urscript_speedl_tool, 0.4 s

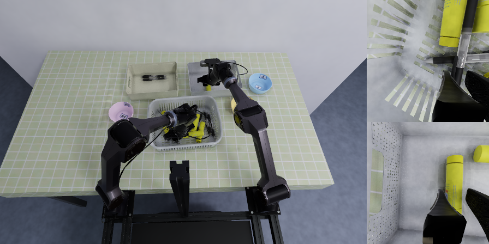R 116 862 706, -13 92 37, 99 9 13, 35. L -49 866 397, -25 97 -1, 85 22 49, 26. Camera 894, -2 87 48, 100 2 0

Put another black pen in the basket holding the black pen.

speedl(in_tool([0.005, 0.020, -0.137, -0.04, -0.03, -0.52]), a=5) # right
rq_move(163) # right
speedl(in_tool([0.000, 0.001, 0.018, -0.01, 0.02, 0.01]), a=5) # left
rq_move(184) # left
